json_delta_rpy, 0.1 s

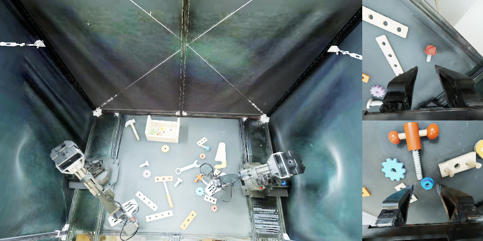R -56 -210 28, -1 9 -100, 65 -75 -7, 52. L -209 259 67, -9 -10 -99, -65 76 -2, 37. Camera -213 -5 1246, 44 0 -90, 3 -100 2

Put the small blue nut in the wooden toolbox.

{"right": {"position": {"x": 0.2, "y": 0.2, "z": -1.8}, "rotation": {"roll": -0.2, "pitch": -0.1, "yaw": 0.0}, "grip": 0.87}, "left": {"grip": 0.61}}
